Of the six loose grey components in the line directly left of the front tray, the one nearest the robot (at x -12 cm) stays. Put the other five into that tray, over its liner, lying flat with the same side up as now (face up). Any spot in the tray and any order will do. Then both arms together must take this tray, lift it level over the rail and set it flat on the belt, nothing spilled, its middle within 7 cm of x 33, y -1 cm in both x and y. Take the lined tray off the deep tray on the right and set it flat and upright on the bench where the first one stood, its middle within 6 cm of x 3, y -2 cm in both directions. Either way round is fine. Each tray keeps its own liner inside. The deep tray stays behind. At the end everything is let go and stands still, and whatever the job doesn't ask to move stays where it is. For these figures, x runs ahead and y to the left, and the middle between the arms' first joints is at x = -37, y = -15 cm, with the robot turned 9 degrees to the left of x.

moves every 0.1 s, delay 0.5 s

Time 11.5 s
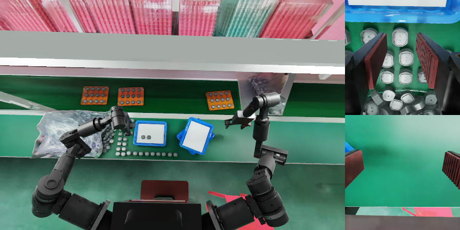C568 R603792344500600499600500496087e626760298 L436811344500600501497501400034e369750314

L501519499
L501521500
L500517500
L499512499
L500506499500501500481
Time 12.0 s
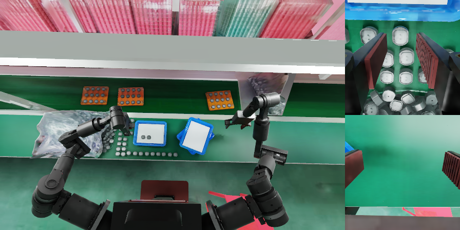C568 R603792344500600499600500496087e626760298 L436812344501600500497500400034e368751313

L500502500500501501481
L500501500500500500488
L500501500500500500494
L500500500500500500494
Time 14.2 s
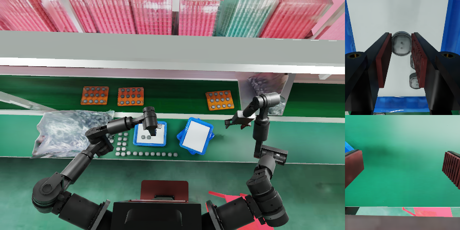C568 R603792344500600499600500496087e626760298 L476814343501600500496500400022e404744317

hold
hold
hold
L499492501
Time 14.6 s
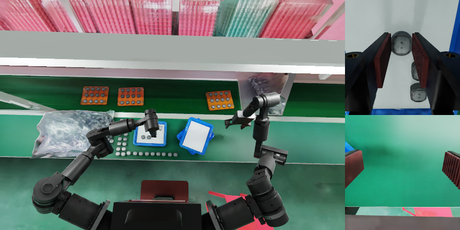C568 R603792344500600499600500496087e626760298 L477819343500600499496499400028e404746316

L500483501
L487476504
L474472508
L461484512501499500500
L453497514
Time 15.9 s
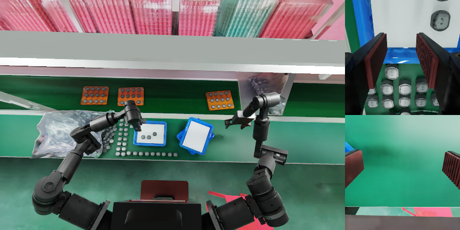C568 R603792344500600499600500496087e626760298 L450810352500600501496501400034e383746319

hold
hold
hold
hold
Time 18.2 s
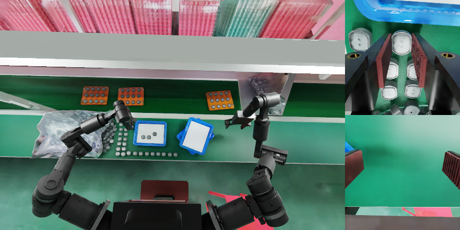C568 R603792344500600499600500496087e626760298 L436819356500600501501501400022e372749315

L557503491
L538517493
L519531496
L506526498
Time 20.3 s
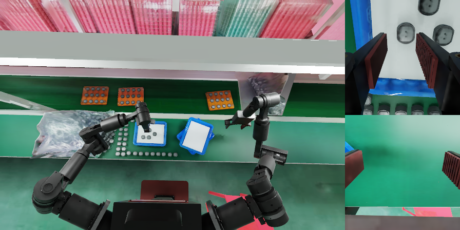C568 R603792344500600499600500496087e626760298 L464812352500600501501501400034e394745319

L474501513
L487501506
L497500502
hold
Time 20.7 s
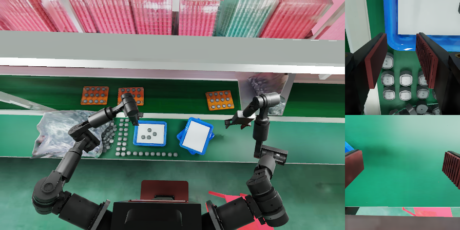C568 R603792344500600499600500496087e626760298 L445810362500600501497501400034e382742321

hold
hold
L501508500500501500500
L502515501500502500500
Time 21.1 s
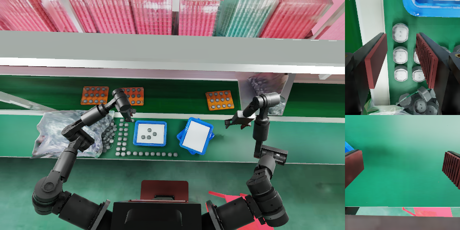C568 R603792344500600499600500496087e626760298 L435810367499600501497501400034e375742320

L501520500500502500500
L502521500500502500500
L501517500
L500512500
L499507500500500501481
L500502500500500501481
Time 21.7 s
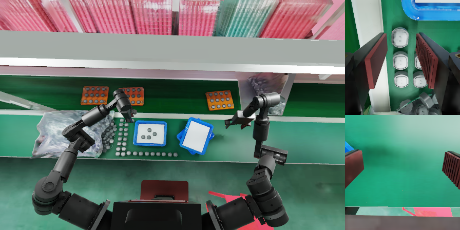C568 R603792344500600499600500496087e626760298 L436814367500600500495501400034e375743320

L500500500500500500489
L500500500500500500494
L500500500500500500494
L500500500500500500494
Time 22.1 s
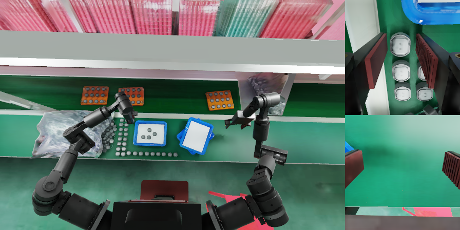C568 R603792344500600499600500496087e626760298 L437820367500600500494500400031e375745319

L499491500500500500504
L500483500
L507472495
L515463490
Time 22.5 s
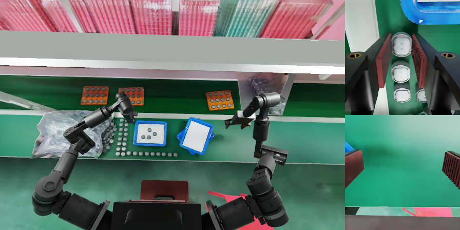C568 R603792344500600499600500496087e626760298 L437821367500600500494500400022e376745319

L529478481
L539495472
L542505468
L542507468
L526519480
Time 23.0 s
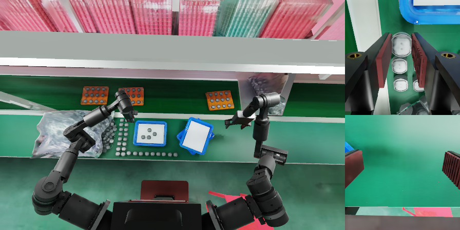C568 R603792344500600499600500496087e626760298 L438813366499600501495501400022e377743320

L511530492
L502524497
L499514498
L499506500500500500514
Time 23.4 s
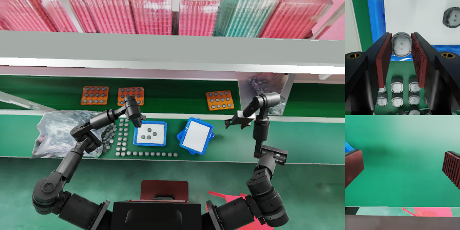C568 R603792344500600499600500496087e626760298 L454810354500600500495500400022e385744320

L500501501500500500514
L500500500500500500511
hold
hold
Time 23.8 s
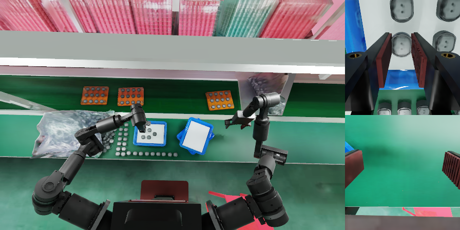C568 R603792344500600499600500496087e626760298 L458819350500600500494500400022e389748317

hold
R491501499501500500500 L500492500
R483501498502500501500 L500484500
R465501496504500502491 L497476498500498499500
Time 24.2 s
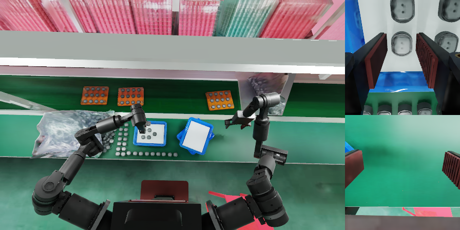C568 R603792344500600499600500496087e626760298 L458820350500600500494500400034e389748317

R449501494506501503491e482507500 L493471495500497499500
R440501492507500503486e479507500 L492481495502485496500
R437501491508498503493 L494492496503473492500
R435501492508499503491 L491498495503471491500
R440502489508496501493 L490499494503471491500
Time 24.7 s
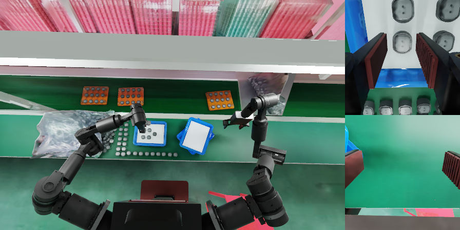C568 R598792344499600502600501495087e624760298 L458816350500600501495501400034e388747317

R444502490508497501489e537381541 L489499492503471492500
R445502490509499501493e490433532 L488500491503471492500
R442501492509499501490e455489523 L488500491503471491500
R437500492508498502493 L487501490503471491500
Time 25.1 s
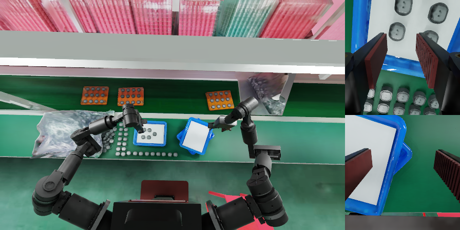C568 R571792341494599512599507491071e622757301 L455809348507600504523502403034e382750316

R433500491508499504489 L487501490503471492505
R433501490508500504493 L487501490503471492505
R437507492507499503490 L488500491503471492505
R441513493506499502495 L488500490503471492500
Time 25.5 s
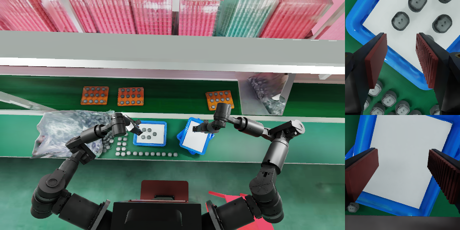C568 R546793339492597524599510492058e630726314 L451808345517598514565500424034e373759307

R449523496504500501500 L490500491503475493500
R457531498 L492501492502480494500e508517471
R471526499 L496501495501490497500e508512481
R484519501 L500502497
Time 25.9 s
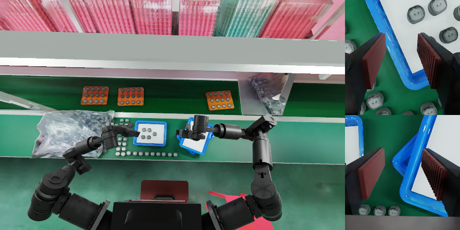C568 R519794337487593535599516493044e606733319 L446807343520594527592492461037e368769295

R493510500
R498503500
hold
hold
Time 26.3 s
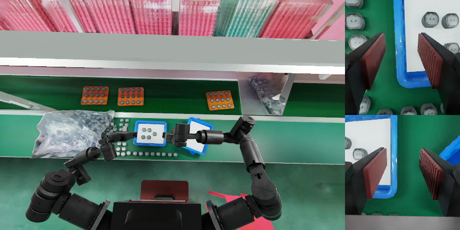C568 R500803337486591540598517494040e589739317 L442807340518591537598484493038e368775284

hold
R498508503 L500507504
R496515507 L501515507500499499500
R495521509499499501500 L501520509
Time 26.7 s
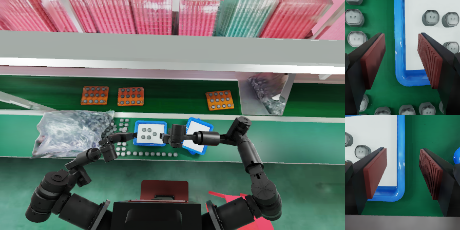C568 R497807337487591539598517494040e586741315 L442807339518591537598483494038e369776283

R495523509 L501523510
R497519507 L501518508e502504492
R498513505 L500513505e505504493
R499507502500500500466 L501507502499499500468
R500502500500500500466 L500502500499499500468
R500500500500500500477 L500500500500500500479
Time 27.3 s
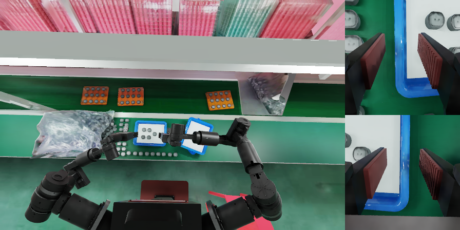C568 R495813340485591539598518496040e587743314 L442813342519591537598482494038e367777280

hold
hold
hold
hold
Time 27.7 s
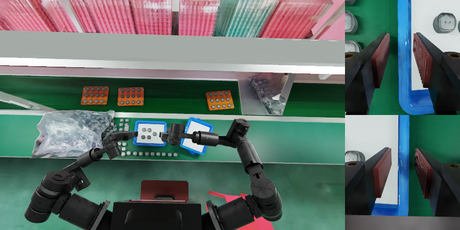C568 R494818342485591539598518495020e587745314 L442818345518591537598483495019e367778278

hold
R500493500 L500493500
R500487500 L500486500
R501471500 L501470500
R500456500 L501456500
R503454514 L506454515
R508458528 L511457529
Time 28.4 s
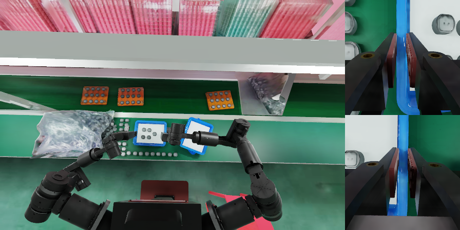C568 R494818342485591539598518495011e587744314 L442818345518591537598483495010e368778279

R514477543e513490507 L516476543e527483533
R517494552e518498503 L519493553e520484526
R520502555 L519501555
R521503556 L518501555500499500491
